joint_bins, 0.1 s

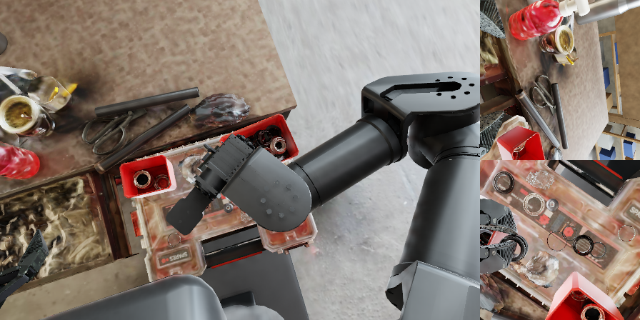R joints -70 -45 102 -149 34 70 80, 278 -86 104, 11 8 -99, 80 58 14, 11. L joints 56 8 49 -161 28 46 -34, 276 321 184, 79 -25 -56, -30 -95 -1, 95. Camera 170 -105 773, 19 -5 -98, -26 -97 0

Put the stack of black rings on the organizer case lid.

132 129 130 131 130 130 122 0 128 128 128 128 128 128 128 255
